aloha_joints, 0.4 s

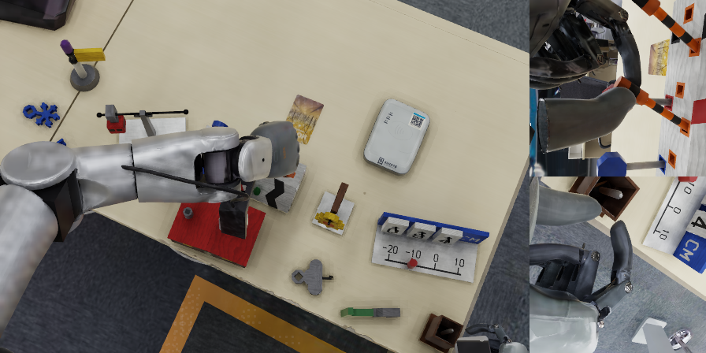R joints 5 -35 29 -101 9 -17 12, 343 -248 109, 9 76 -65, 98 4 18, 12, tips -37 153 33, -10 162 82, -19 121 31, -40 123 35, -59 115 34. L joints -56 18 -73 -75 -70 -50 -11, 451 176 90, 25 62 -75, -56 72 41, 8, tips 45 -121 79, 40 -140 115, 16 -111 61, -1 -116 67, -23 -112 66. Camera 140 -5 1228, 25 13 -96, 47 -88 0
[-0.979, 0.315, -1.281, -1.304, -1.229, -0.871, -0.190, 0.09, 0.045, -0.121, 0.079, 0.040, -0.140, 0.115, 0.016, -0.111, 0.061, -0.001, -0.116, 0.067, -0.023, -0.112, 0.066, 0.080, -0.611, 0.507, -1.762, 0.165, -0.294, 0.210, 0.19, -0.037, 0.153, 0.033, -0.010, 0.162, 0.082, -0.019, 0.121, 0.031, -0.040, 0.123, 0.035, -0.059, 0.115, 0.034]

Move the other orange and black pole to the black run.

[-1.006, 0.300, -1.269, -1.343, -1.219, -0.938, -0.195, 0.00, 0.045, -0.121, 0.079, 0.040, -0.140, 0.115, 0.016, -0.111, 0.061, -0.001, -0.116, 0.067, -0.023, -0.112, 0.066, 0.080, -0.611, 0.507, -1.762, 0.165, -0.294, 0.210, 0.25, -0.037, 0.153, 0.033, -0.010, 0.161, 0.082, -0.019, 0.121, 0.031, -0.040, 0.123, 0.035, -0.059, 0.115, 0.034]
